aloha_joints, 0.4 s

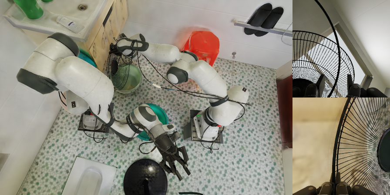R joints 53 68 7 -55 61 159 13, 483 377 519, 8 79 -61, -17 -60 -78, 5. L joints -72 -3 -39 -138 -142 117 5, -351 -148 848, -80 -58 15, 56 -63 54, 40. Camera -294 21 1514, 37 2 -93, 9 -100 2
[-1.249, -0.059, -0.679, -2.409, -2.484, 2.041, 0.093, 0.45, 0.933, 1.193, 0.121, -0.953, 1.061, 2.782, 0.233, 0.05]

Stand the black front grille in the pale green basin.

[-1.249, -0.059, -0.679, -2.409, -2.484, 2.041, 0.093, 0.45, 0.985, 1.395, 0.016, -0.655, 0.936, 2.689, 0.458, 0.00]
